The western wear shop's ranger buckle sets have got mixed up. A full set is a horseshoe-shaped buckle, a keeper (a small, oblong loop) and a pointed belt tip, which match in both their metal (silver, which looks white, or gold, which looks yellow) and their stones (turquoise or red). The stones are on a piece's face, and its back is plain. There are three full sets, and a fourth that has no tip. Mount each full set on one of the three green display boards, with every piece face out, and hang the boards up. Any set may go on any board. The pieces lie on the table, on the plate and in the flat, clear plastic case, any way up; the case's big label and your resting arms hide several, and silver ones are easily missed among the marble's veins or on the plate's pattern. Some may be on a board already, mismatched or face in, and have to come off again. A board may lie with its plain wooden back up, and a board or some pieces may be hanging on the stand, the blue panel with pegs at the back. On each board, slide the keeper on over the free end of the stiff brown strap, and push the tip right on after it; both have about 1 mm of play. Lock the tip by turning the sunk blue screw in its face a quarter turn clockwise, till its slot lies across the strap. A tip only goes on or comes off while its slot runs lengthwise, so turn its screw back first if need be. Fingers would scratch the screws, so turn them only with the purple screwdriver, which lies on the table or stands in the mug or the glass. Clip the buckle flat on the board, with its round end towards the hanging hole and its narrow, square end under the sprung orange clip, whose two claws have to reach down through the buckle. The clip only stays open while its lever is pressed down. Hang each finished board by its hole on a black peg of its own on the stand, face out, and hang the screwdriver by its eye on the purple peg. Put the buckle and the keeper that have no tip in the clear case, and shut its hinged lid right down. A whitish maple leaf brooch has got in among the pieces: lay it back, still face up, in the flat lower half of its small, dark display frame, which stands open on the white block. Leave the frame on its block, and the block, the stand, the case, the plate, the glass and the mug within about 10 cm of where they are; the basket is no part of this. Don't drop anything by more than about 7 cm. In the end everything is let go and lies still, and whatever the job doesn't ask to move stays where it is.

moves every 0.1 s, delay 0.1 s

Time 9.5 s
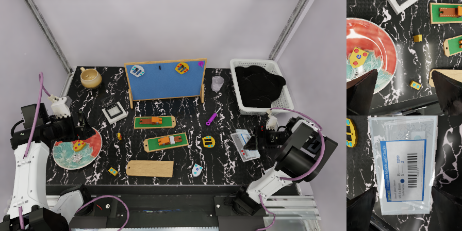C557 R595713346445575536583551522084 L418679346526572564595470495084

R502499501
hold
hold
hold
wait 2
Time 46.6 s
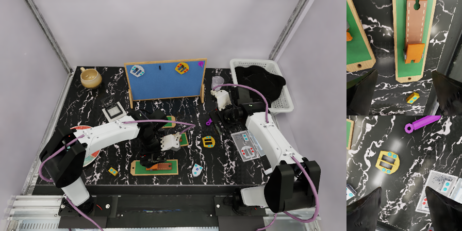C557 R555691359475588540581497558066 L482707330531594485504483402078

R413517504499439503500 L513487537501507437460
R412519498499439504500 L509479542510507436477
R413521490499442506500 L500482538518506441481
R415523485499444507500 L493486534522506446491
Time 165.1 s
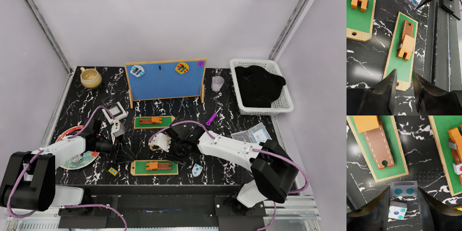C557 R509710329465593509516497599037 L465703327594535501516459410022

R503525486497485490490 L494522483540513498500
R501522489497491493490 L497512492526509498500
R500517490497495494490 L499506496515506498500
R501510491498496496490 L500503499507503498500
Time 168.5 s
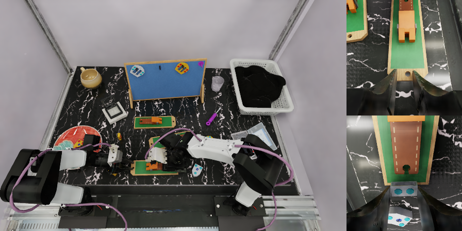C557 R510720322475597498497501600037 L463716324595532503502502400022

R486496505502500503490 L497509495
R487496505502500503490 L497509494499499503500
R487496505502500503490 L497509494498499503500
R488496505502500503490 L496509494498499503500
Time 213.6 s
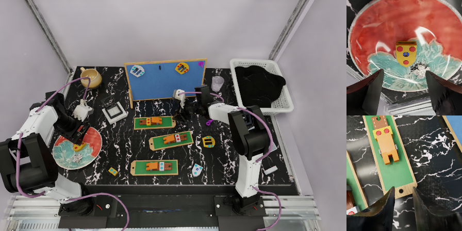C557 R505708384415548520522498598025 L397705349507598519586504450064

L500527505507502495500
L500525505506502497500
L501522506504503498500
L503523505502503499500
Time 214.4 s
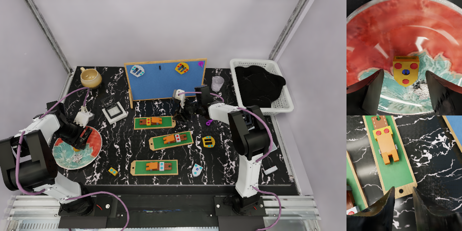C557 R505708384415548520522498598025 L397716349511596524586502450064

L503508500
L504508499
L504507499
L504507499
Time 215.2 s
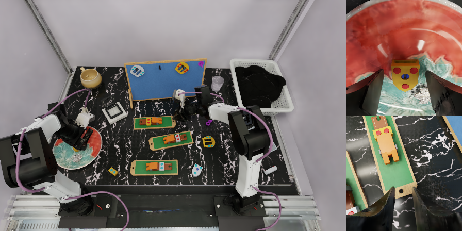C557 R505708384415548520522498598025 L398719349512596523586501449064

hold
hold
L500499500500500500462
L500499500500500500462
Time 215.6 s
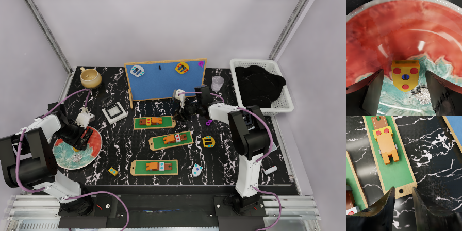C557 R505708384415548520522498598025 L398719350512596524586502449059

L500500500500500500472
L500499500500500500489
L500500499500500500489
L500500499500500500489
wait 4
R499502489495489506500 L502493495498500499490
R498504479490478513500 L504486491496500499490
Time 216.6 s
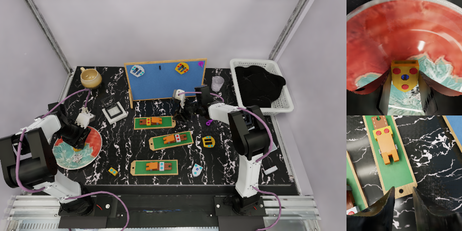C557 R504708384414548519521498598025 L398719350512596524586501449038

R500506490495475516500 L509473497495504498490
R506504505503477517500 L513462506496508499490
R506498506506484514500 L528457531499520500490
R502492502506489510500 L543461547501531500490
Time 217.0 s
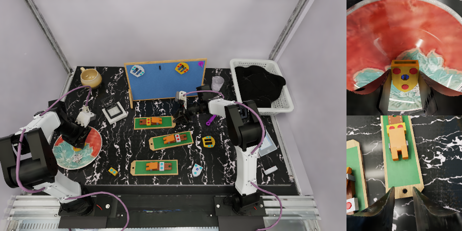C557 R505713383408539500502505600025 L400713350515597519583499445038

R498488496504493506500 L559475550499538500490
R497488497503496504500 L567488546497540500490
R497490499502497503500 L572498538496539500490
R498490500501498503500 L575502534497539500490
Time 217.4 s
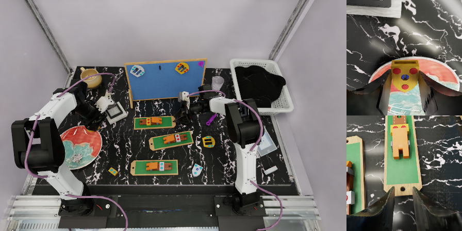C557 R506713383406534495496502600025 L418706369520597516557502418038

R498491501501499502500 L575507528499536500490
R499494501 L573511522500534500490
R499496500 L561514515500527500490
R500497500 L551515512501522500490
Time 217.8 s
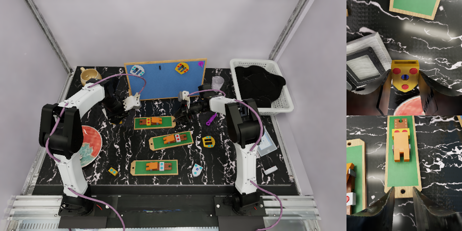C557 R505711383406532494494501600025 L443710378525597506521501402038

R500497500 L534516509501513500490
R500497501 L524516507501507500490
R500497501 L515510506
R500497501 L511506506501500500490
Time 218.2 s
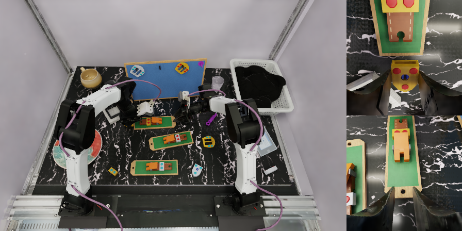C557 R505711383406532494494501600025 L454716378524597500506499400038

R500498501 L507502505
R500498501 L506501504
R500498501 L504500504
R500498501 L503499505
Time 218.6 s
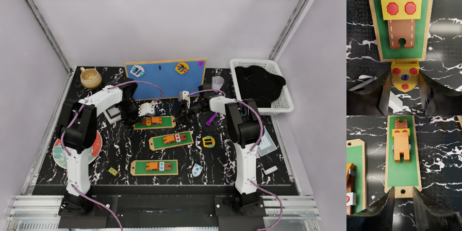C557 R505711383406532494494501600025 L455718379524597500505499400038

R500498501 L503498505
L503498505
L503498505
L503497504
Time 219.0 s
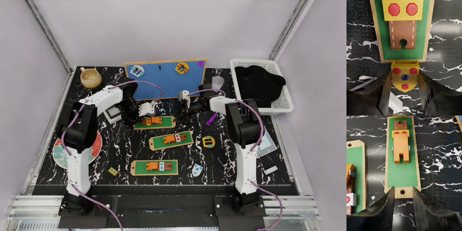C557 R505710383405532494494501600025 L455718379525597500505499400038

L501498502
hold
hold
hold
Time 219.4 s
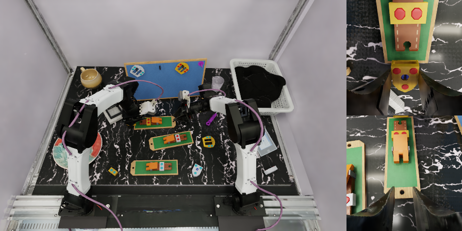C557 R505710383405532495494500600025 L456717380525597502506500400038

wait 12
R500504500501499501500 L502501500501500498490
R499507501502499502500 L505501499502501497490
R498514499502499502500 L507501498502501498490
R497521496 L509502496
R498526494499499501500 L510501494
R500530494496500499500 L510501494
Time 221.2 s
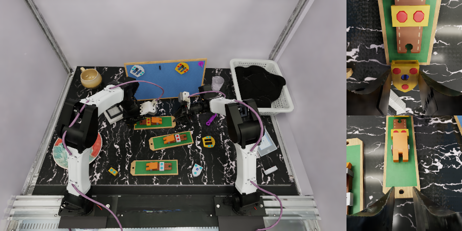C557 R505712383405531496494497600025 L457718381525597503506501400038

R501528495495500499500 L507500495
R501527495494500498500 L504500496
R501522495495500499500 L502500496
R501519496495500499500 L502500496
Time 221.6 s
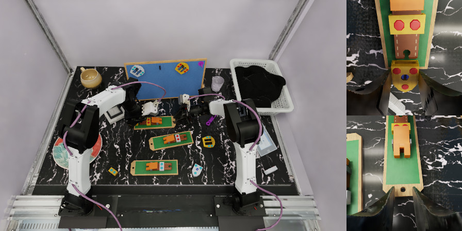C557 R505715383405531495494498600025 L459718380525597503505502400038

R501517496496500499500 L502500496
R501517496496500499500 L502500497
R501517496496500499500 L502499497
R501517496496500499500 L502497499
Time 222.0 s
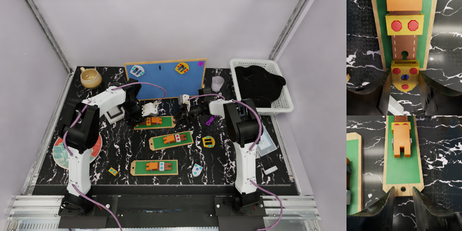C557 R505716383405532495494498600025 L459719380525597502506501400038

R501515497496500499500 L502496500
R501515497496500498500 L502496500
R502515497496501497500 L502497500
R502514497496501496500 L501497500
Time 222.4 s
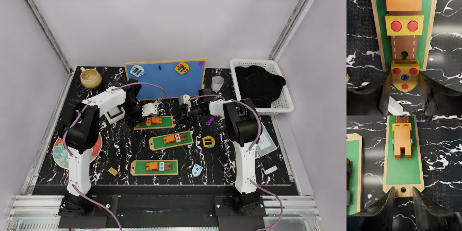C557 R505716383404529494493498600025 L459719379525597503506501400038

R502514497497501496500 L501497500
R502515497497501496500 L501497500
R502514497497501496500 L500497501
R502514497497501495500
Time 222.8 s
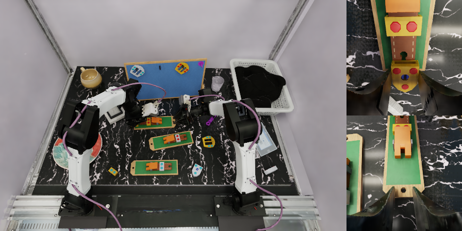C557 R505716383404528494493498600025 L459718379526597503506501400038

R502515497497501495500
R502514497496502495500
R502514497496502495500
R502515497496502495500 L500499500
R502515497497501495500 L501499501
R502514497497501495500 L502499501
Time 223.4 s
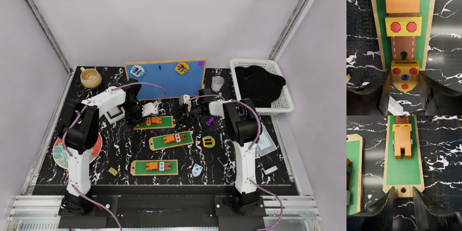C557 R505716383404528494493499600025 L459718379526596503506501400038

R502514497497501495500 L503499501
R502515497497501495500 L504499501
R502514497497501495500 L505499502
R502514497497501495500 L505498502
R502514497497501495500 L505498503
R502514497497501495500 L504499503
R502514497497501495500 L503499503
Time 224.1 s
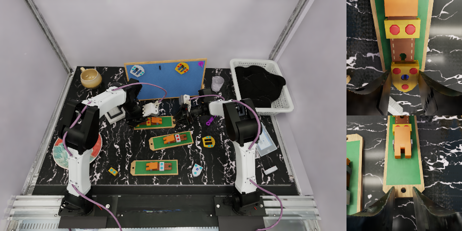C557 R505716383404528494493499600025 L460718379526596503505502400038

R502514497497501495500 L503499503
R502514497497501495500 L503499502
R502514497497501495500 L502500502
R502515497497501495500 L501502501
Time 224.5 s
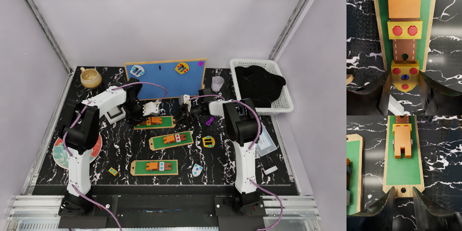C557 R505716383404528494493499600025 L461717380527596504506502400038

R502514497497501495500 L501503500
R502514497497501495500 L501503500
R502515497497502495500 L501503500
R502515497497501495500 L501504501
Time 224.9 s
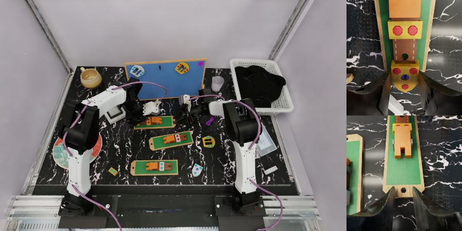C557 R505716383404528494493499600025 L461717380527596503506502400038

R502515497497501495500 L501504500
R502515497497501495500 L501503501
R502514497497502495500
R502515497497502495500
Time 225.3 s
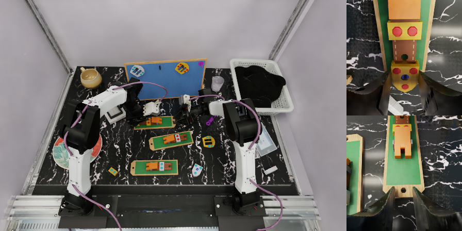C557 R505716383404528494493499600025 L461717380526597503506501400038

R502514497497502495500
R503515497497501495500
R503515497497501495500
R503514497497501495500
R502514497497501495500
R502514497497502495500
R502514497497502495500 L500500501
R502515497497501495500 L502500501
R502515497497501495500 L503500501
R503515497497501495500 L505500501
R502514497497501495500 L508499501
R502514497497502495500 L510499501
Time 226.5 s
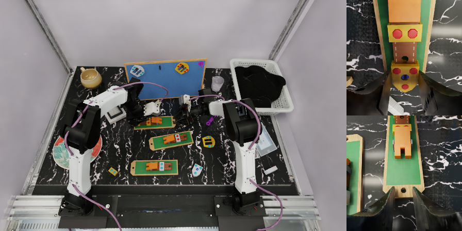C557 R505716383404528494493499600025 L461718380526597503505501400038

R503514497497502495500 L512499501
R503515497497501495500 L509499500
R502515497497501495500 L508500499500499499490
R503515497497501495500 L508499499
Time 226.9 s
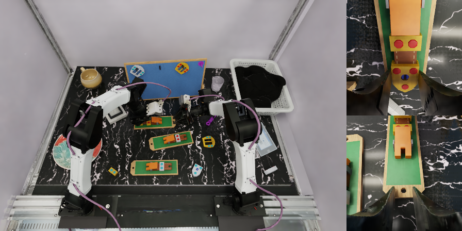C557 R505716383404528494493499600025 L465718380527596503505502400038

R503515497497502495500 L508499499
R503515497497502495500 L510499500
R503515497497502495500 L511499500
R503515497497501495500 L510499500
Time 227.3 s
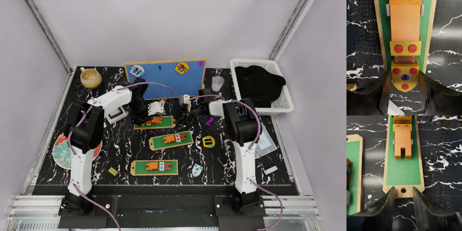C557 R505716383404528494493499600025 L467717381527596503505502400038

R503515497497501495500 L509499499
R503514497497501495500 L507499499
R503514497497502495500 L506498499
R503514497497502495500 L506498499
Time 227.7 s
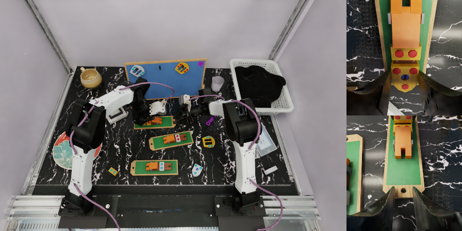C557 R505716383404528494493499600025 L468718381527596503506502400038

R503514497497502495500 L506498499
R503515497497501495500 L506498499
R503515497497501495500 L506498499
R503515497497502495500 L506498499
R503515497497502495500 L506498499
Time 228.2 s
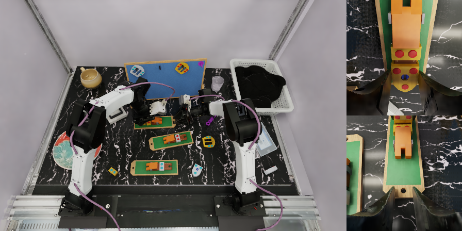C557 R505716383404528494493499600025 L468718381526597503506502400038

R503515497497502495500 L506498499
R503514497497501495500 L505499499
R503515497497502495500 L505499500501501497490
R503515497497502495500 L505499500501501497490
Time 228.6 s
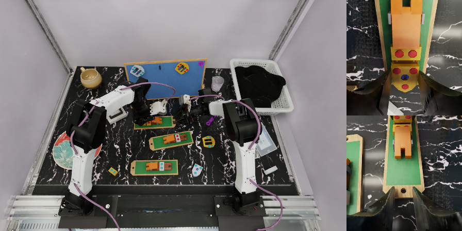C557 R505716383404528494493499600025 L468717381525597503507501400038

R503515497497502495500 L505499500501501497490
R503515497497501495500 L505499500
R503514497497502495500 L501499500500500499516
R503515497497502495500 L497500500500499501516
R503515497497502495500 L497500500500499500514
R503514497497502495500 L487501500499498504500
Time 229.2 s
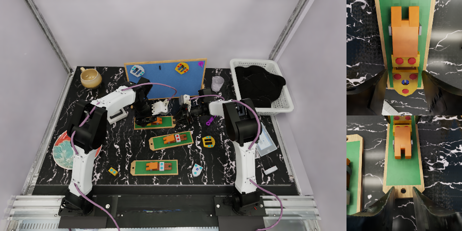C557 R505716383404528494493499600025 L472717381529596504505503400052

R503515497497502495500 L480501500498497505500
R503515497497502495500 L478501499498497506500
R503515497497502495500 L477502500498496507500
R503515497497502495500 L477502500498497507500
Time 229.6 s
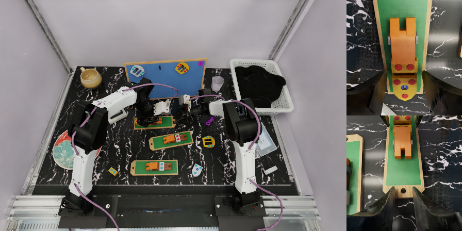C557 R505716383404528494493499600025 L474717381531595504504503400053

R503515497497502495500 L478502499498497507500
R503514497497502495500 L479502499498497507500
R503515497497502495500 L484501499498498505500
R503515497497502495500 L491501498499499504500
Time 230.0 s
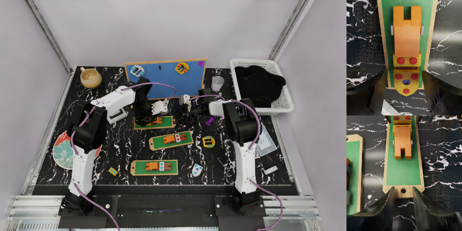C557 R505716383404528494493499600025 L470717381528596504506502400053

R503515497497501495500 L497500499
R503514497497502495500
R503514497497502495500 L502500500
R503514497497502495500 L503500500
